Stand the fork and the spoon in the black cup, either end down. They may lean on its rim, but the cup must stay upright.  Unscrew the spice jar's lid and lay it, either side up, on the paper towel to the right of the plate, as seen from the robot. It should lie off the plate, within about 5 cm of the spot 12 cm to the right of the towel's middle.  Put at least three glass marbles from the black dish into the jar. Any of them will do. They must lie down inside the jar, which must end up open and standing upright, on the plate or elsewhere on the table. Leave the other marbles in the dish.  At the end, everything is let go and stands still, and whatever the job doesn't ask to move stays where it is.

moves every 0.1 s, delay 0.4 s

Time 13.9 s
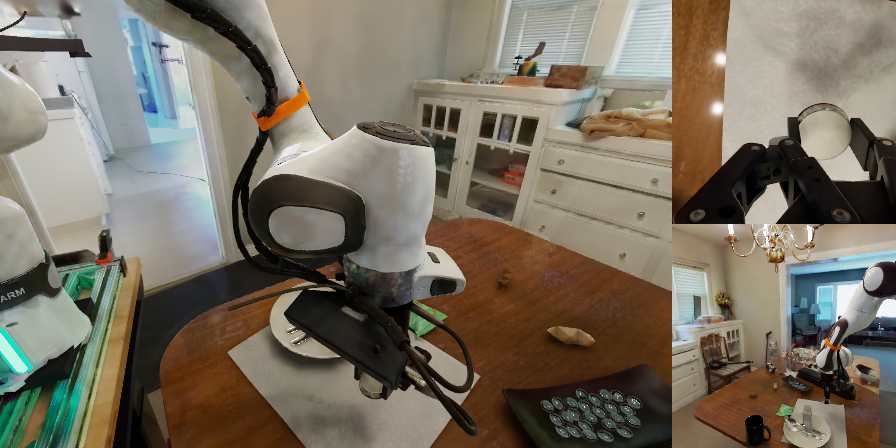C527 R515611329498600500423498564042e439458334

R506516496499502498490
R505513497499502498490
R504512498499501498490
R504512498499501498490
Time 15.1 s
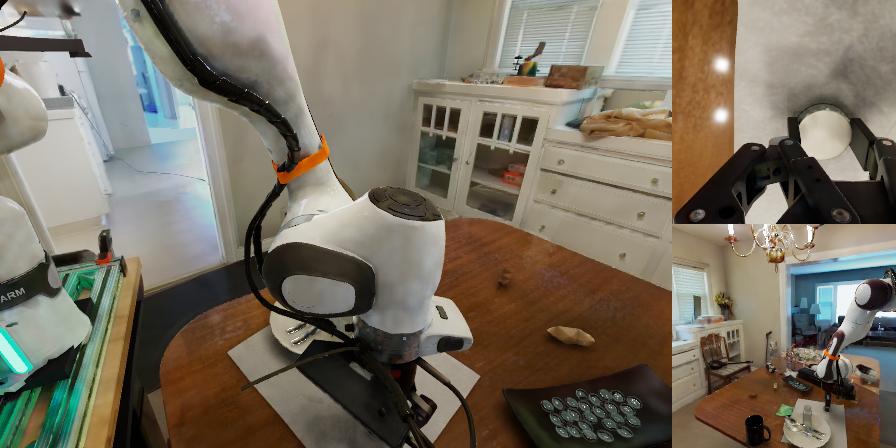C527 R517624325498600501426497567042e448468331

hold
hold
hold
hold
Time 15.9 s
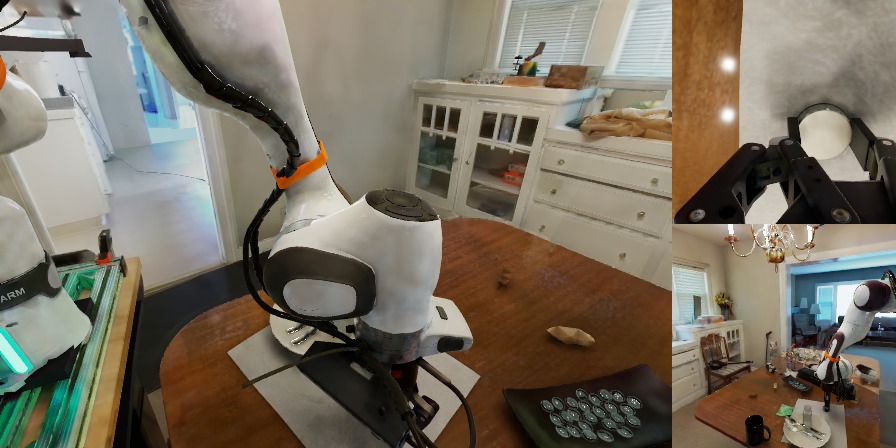C527 R518625325500600500427500568042e449469331

R498500500500500500528
R499500500500500500521
R502485500500500500510
R506471500
R519461499500500500493
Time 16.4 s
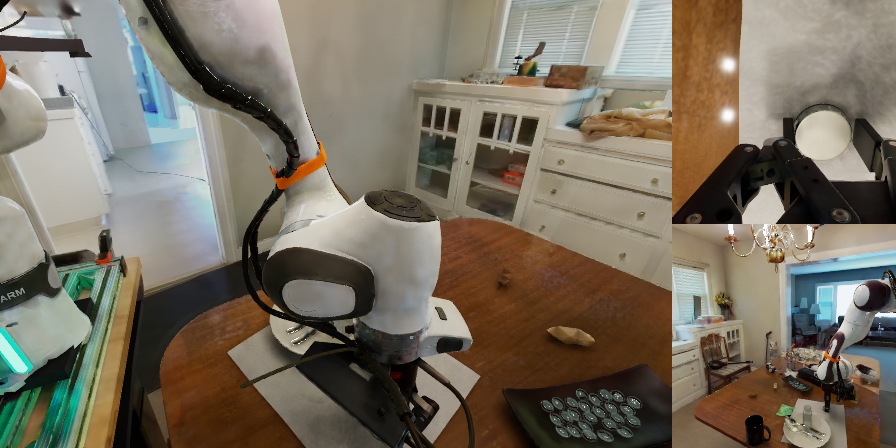C527 R518625325500600500427500568054e449469331

R530456499499500502495
R539462500499500503487
R546470501499500503491
R549479501499500503493
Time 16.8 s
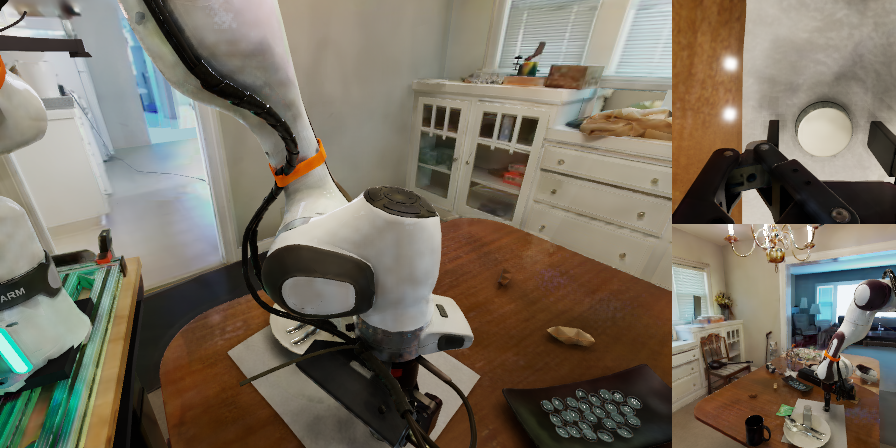C527 R519623325501600499427501568068e448468332

R538489501500500503500
R540494499500500504491
R542497498500500504491
R549496497499500504492
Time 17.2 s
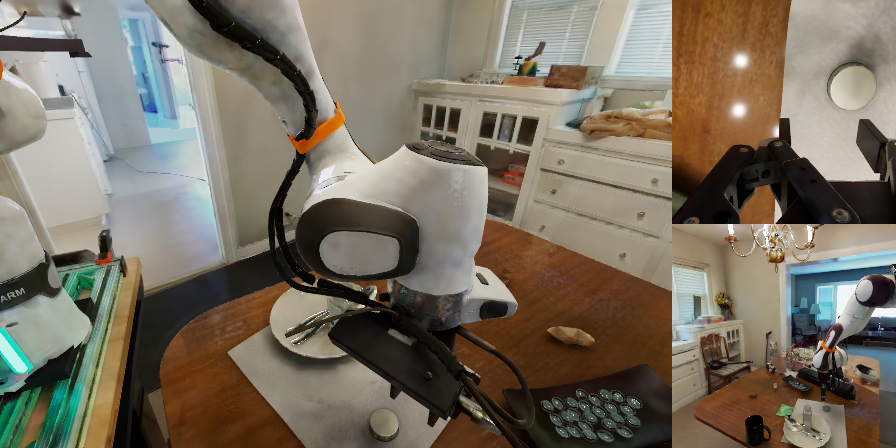C527 R530612324501600497426502568054e446465333

R542497498499501503500
R544496498499501503491
R545496497499500503491
R550494496499500504491
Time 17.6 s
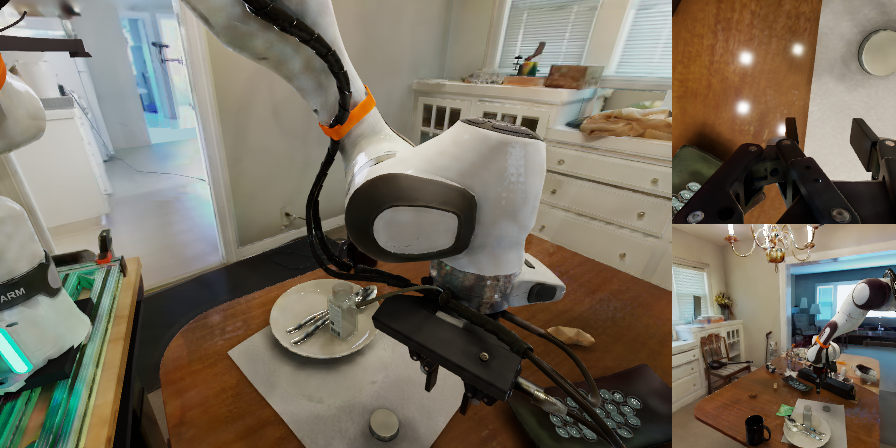C527 R540608324499600496426502567045e449468334

R542496497499500503500
R545498497499500503493
R544500497499500503493
R543500497499501503494
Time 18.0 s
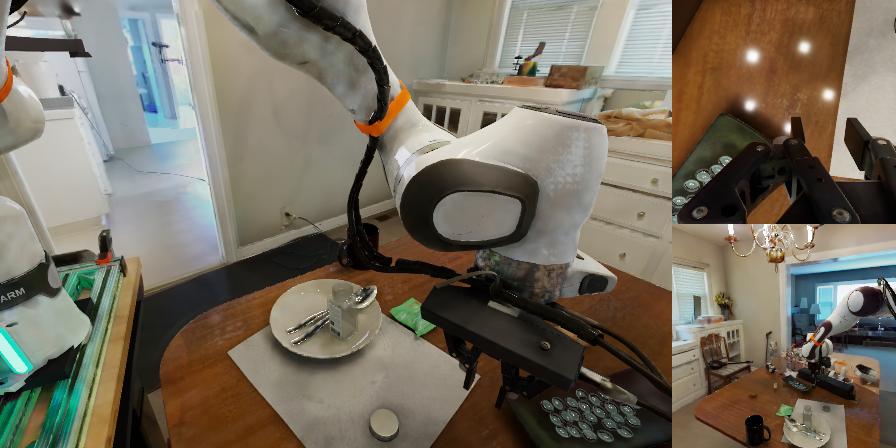C527 R552605323498600495426502568036e454475334

R539501497499501503500
R533505498
R528508498
R524509498
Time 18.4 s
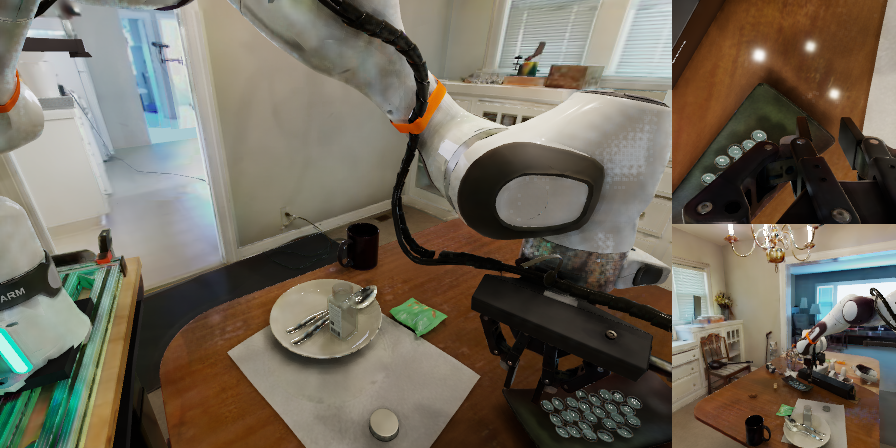C527 R563603323497600494426502567029e458483335

R520508498
R517507498
R515506498
R513505498
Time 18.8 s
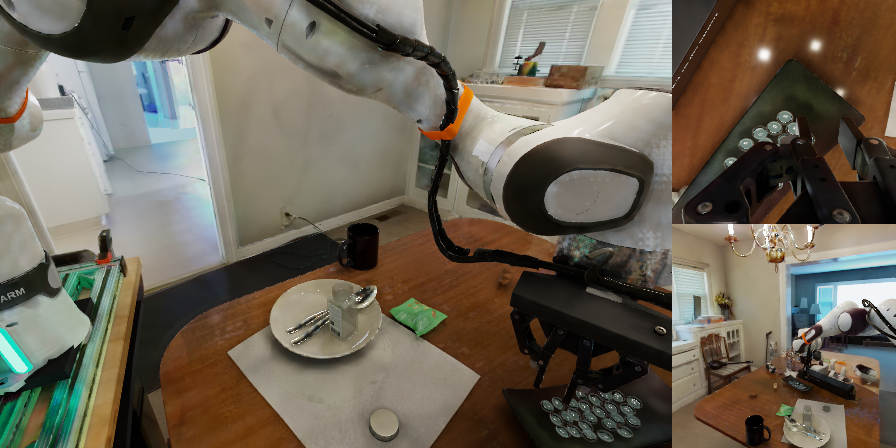C527 R572603322496600493426502568029e463493336

R512505499
R510504499
R507503499
R504503499
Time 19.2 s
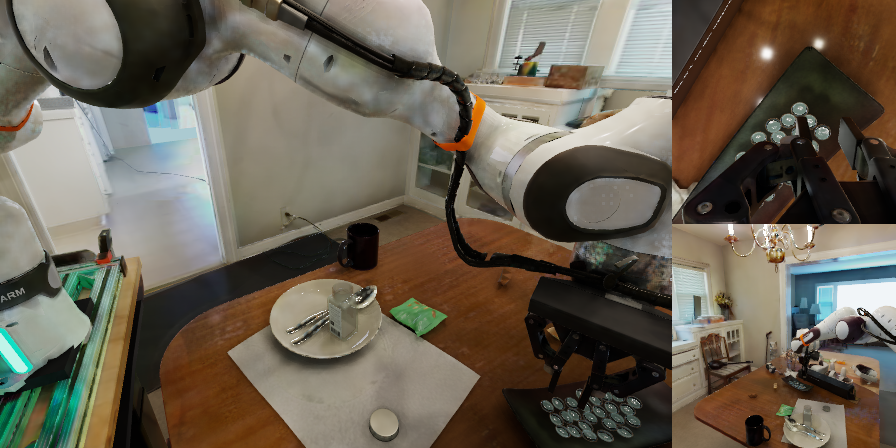C527 R577604322496600492427502568029e465500336

R501502499
hold
hold
hold
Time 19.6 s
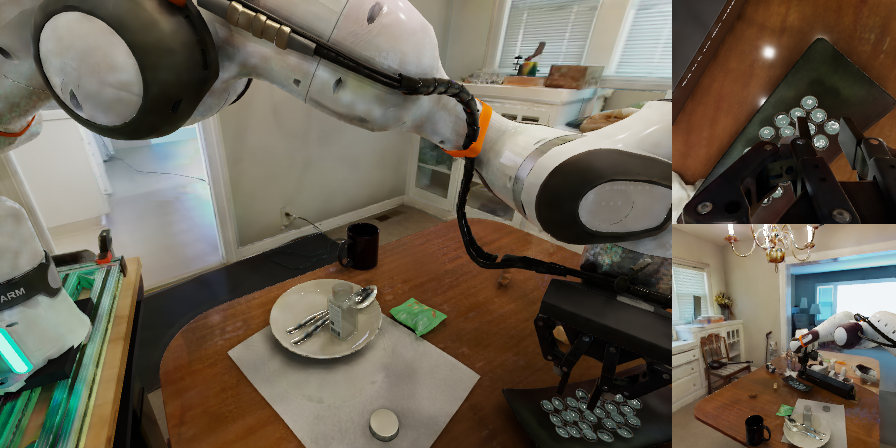C527 R579605322496600492427503568029e466506336

hold
hold
hold
hold
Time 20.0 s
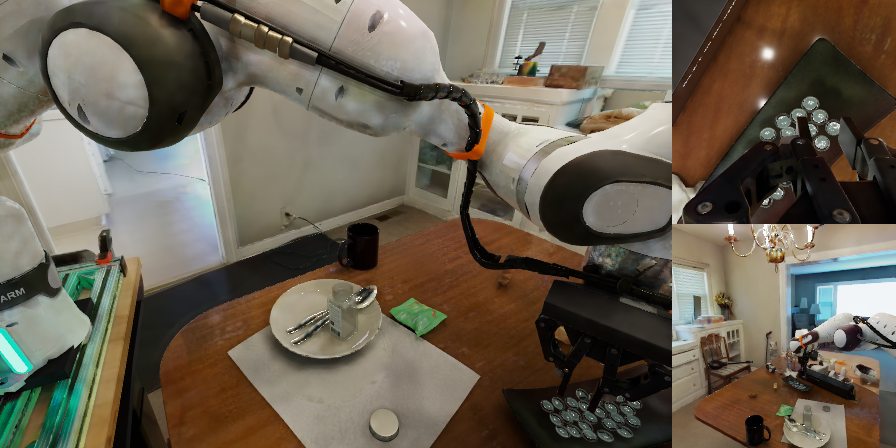C527 R579605321495600492427502569029e466508336

hold
hold
hold
hold
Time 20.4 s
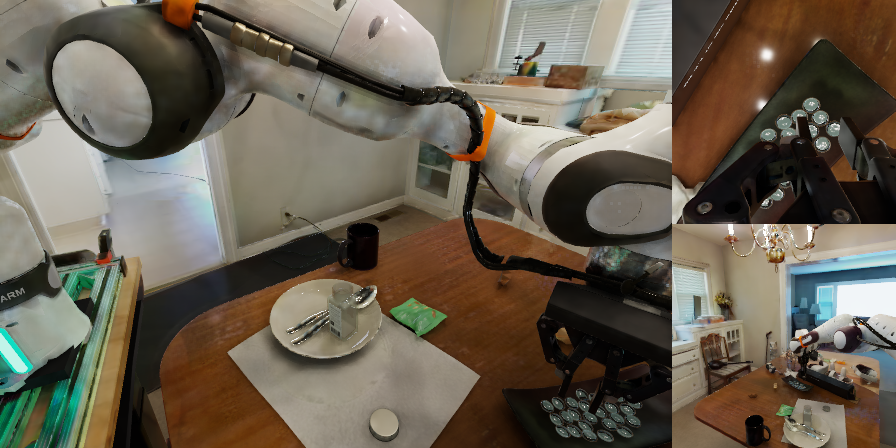C527 R580606321495600492427501568029e467509336

hold
hold
R499513499499503500500
R499523498499505500500
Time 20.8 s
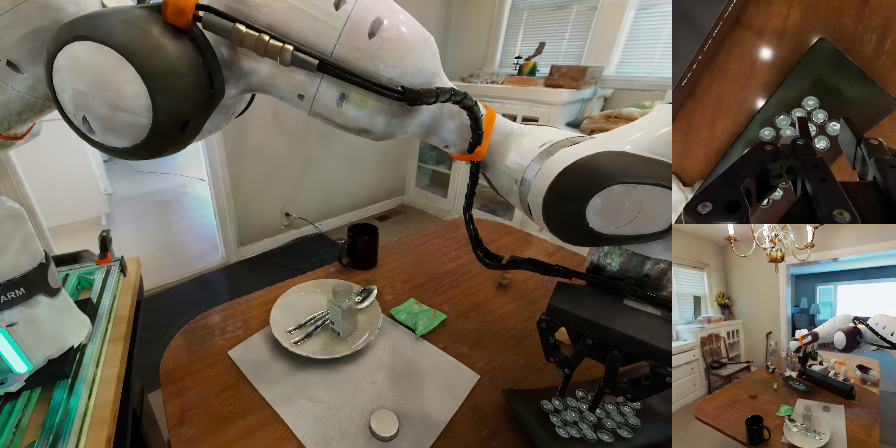C527 R580606321495600493427501568029e467509336

R499527498499507499500
R501530499499508498500
R504527499499507497500
R505522500498507497500
R506517500498506497500
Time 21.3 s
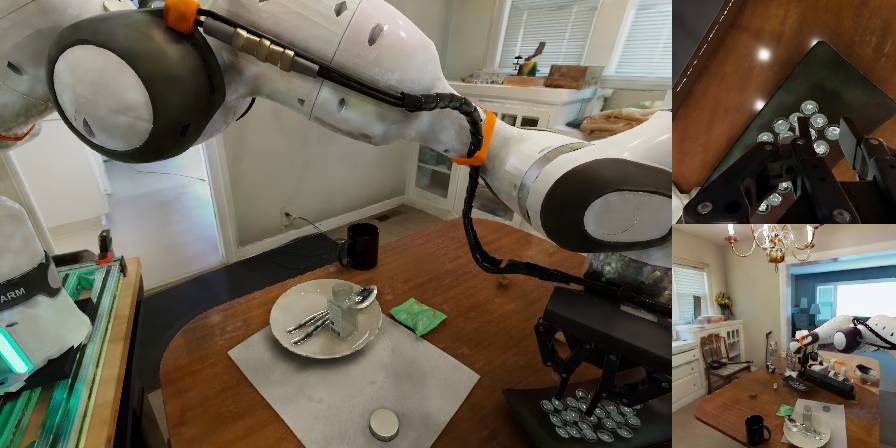C527 R578608321493600493427500569029e467510336

R507513500499505497500
R508512500499504497500
R508511500499504497500
R507512499499504497500
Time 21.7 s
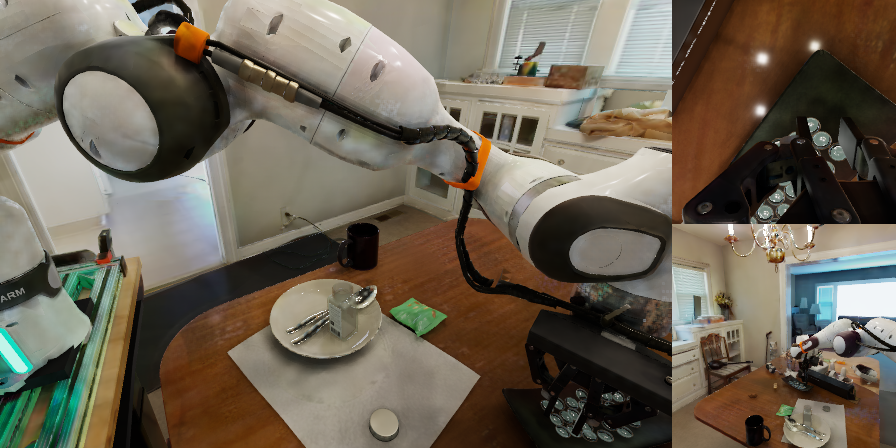C527 R577617320493599493431500572029e467515336

R506513500499503497500
R506511500499503497500
R507508500499503497500
R507505500499503497500
